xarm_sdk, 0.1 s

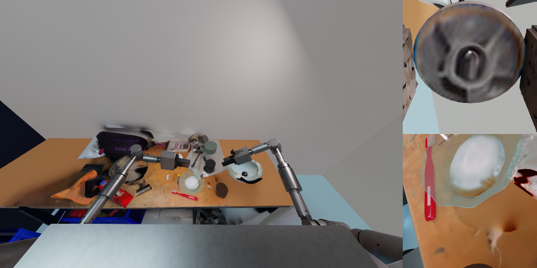R 529 -158 234, 0 82 -58, 82 -33 -46, 56. L 513 82 235, 0 -98 -20, -10 -20 97, 38. Base. Camera 83 -1 832, 77 0 -64, 0 -100 1
right.set_servo_cartesian([528.8, -157.9, 234.2, -141.2, -42.1, 39.8])
right.set_gripper_position(607)
left.set_servo_cartesian([513.0, 81.7, 235.5, 101.6, -5.5, -0.9])
left.set_gripper_position(416)
base.move(0.0, 0.0, 0.0)

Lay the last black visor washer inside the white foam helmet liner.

right.set_servo_cartesian([521.5, -118.4, 241.9, -138.2, -57.3, 43.5])
right.set_gripper_position(611)
left.set_servo_cartesian([504.6, 49.3, 251.3, 92.8, -1.1, 0.4])
left.set_gripper_position(262)
